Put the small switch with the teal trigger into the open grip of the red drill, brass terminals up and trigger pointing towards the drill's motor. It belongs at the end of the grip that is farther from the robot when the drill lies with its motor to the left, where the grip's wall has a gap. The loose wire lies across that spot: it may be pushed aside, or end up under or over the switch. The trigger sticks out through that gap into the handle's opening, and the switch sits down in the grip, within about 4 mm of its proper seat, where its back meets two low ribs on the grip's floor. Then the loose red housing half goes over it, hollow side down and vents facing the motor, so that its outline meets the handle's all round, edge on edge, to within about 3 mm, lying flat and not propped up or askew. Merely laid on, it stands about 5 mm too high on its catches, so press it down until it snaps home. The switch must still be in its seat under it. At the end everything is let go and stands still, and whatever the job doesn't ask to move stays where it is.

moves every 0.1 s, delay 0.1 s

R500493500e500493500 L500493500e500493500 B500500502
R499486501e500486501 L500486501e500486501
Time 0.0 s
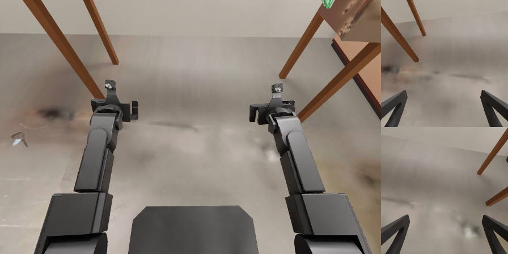C560 R570631352508553585599484501099e577607234 L432629352488553584599514505099e430607235

R499479501e500479501 L500479501e500479501
R499474500e500473501 L500473501e500473501
R500469500e500469500 L499468501e499469500
R499465500e500465500 L499465501e500465500
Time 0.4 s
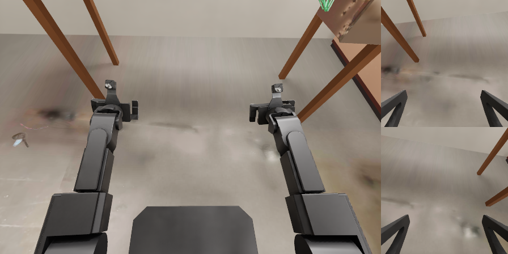C560 R570631352508553585599484501099e577607234 L432629352488553584599514505099e430607235

R499461501e499461500 L500462500e500461500
R499458501e499457500 L501457501e501458500
R499457501e499454500 L502456502e502454500
R501458501e499450500 L502457502e502450500
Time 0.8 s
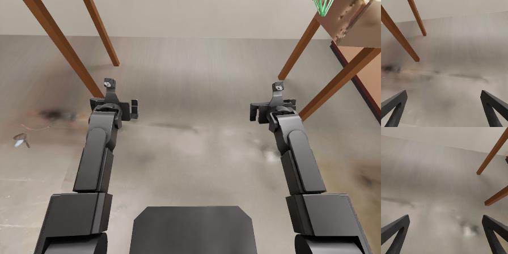C560 R570629351508554584599484501099e578607234 L432627352488554583599514506099e429607235

R500457502e498446500 L501457502e502446500
R500458502e496442499 L501456503e503442500
R499456502e495439499 L501455503e504438500
R499455503e494435499 L501454503e506435499
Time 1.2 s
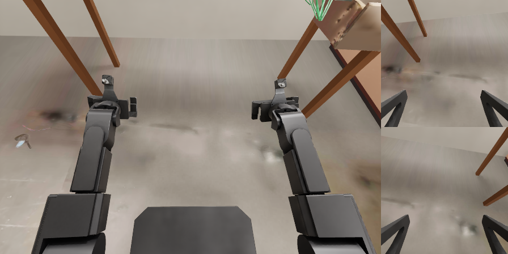C560 R570625351508554584599484501099e579606234 L432624351488555583599514506099e429607235

R499462503e493439499 L502460504e507438499
R500469504e491442499 L502468504e508442499
R500467503e490438499 L502468503e508438498
R500470502e491441499 L501471502e508441498
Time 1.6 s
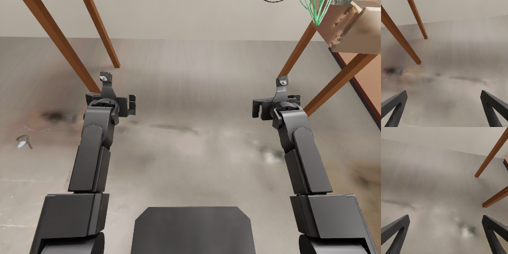C560 R570623351508553584599484501099e580606234 L432621352488554584599514506099e428607235

R500466503e490437499 L502467502e508437498
R500470502e490440499 L501470502e508440498
R500465503e490436499 L502466503e508436498
R500469502e490439499 L501469502e508439498
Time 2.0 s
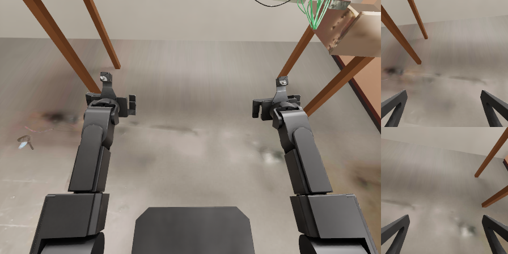C560 R570623351508554584599484501099e580606234 L432622352487554583599514506099e428607235

R500471503e490442499 L502471503e508442498
R500467503e490438499 L501467503e508438498
R500471502e490441499 L501471502e508441498
R500467503e490437499 L501467503e508437498
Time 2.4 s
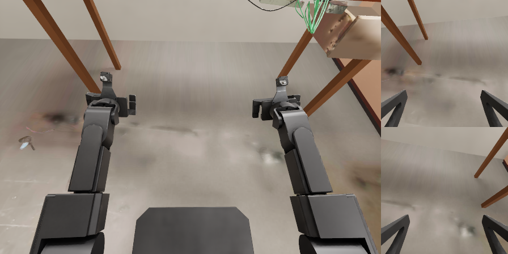C560 R570623351508553584599484501099e580606234 L432621352488554583599514506099e428607235

R500470502e490440499 L501470502e508440498
R500466503e490436499 L501466503e508436498
R500469502e490439499 L501469502e508439498
R500471503e490442499 L501472503e508442498
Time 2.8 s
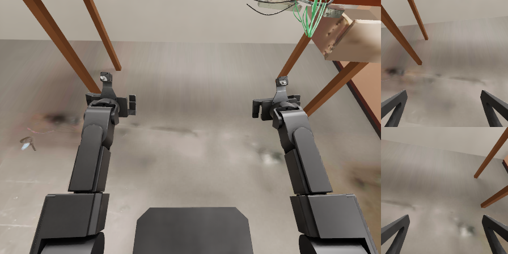C560 R570623351508554584599484501099e580606234 L432622352487554583599514506099e428607235

R500467503e490438499 L501468503e508438498
R500471502e490441499 L501471502e508441498
R500467503e490437499 L501466502e508437498
R500470502e490440499 L501470502e508440498
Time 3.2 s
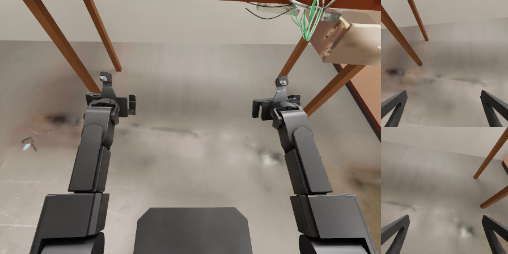C560 R570623351508553584599484501099e580606234 L432621352488554583599514506099e428607235

R500466503e490436499 L501466503e508436498
R500469502e490439499 L501469502e508439498
R500471503e490442499 L501472503e508442498
R500467503e490438499 L501468503e508438498
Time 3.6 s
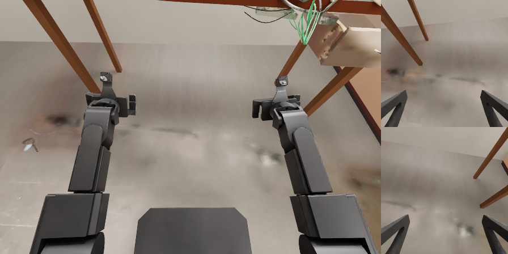C560 R570623351508554584599484501099e580606234 L432621352488554583599514506099e428607235

R500471502e490441499 L501471502e508441498
R500466503e490437499 L501467502e508437498
R500470502e490440499 L501470502e508440498
R500468503e490439499 L501468502e508438498
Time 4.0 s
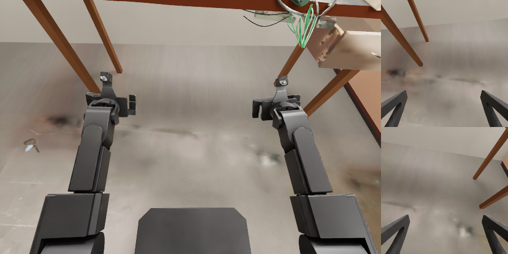C560 R570623351508554584599484501099e580606234 L432622352488554583599514506099e428607235

R500471503e490442499 L501471502e508441498
R500474503e490445499 L501474503e508444498
R500477502e490448499 L501478502e508447498
R500480501e491450499 L501481501e508450498
